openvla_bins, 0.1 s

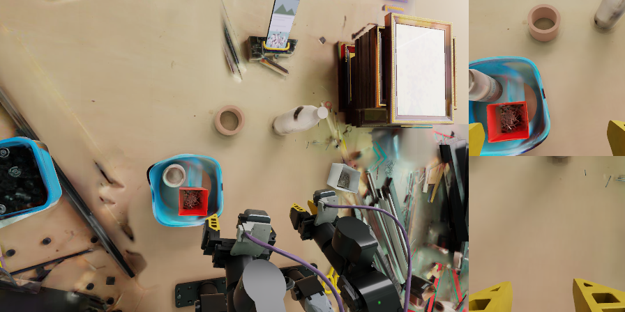R 191 137 608, -25 -50 83, 97 -12 22, 39. L 5 139 464, -8 -59 81, 97 15 20, 83. Camera 723, 23 0 -97

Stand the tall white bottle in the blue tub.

130 129 129 127 128 129 103 137 121 130 130 128 133 227
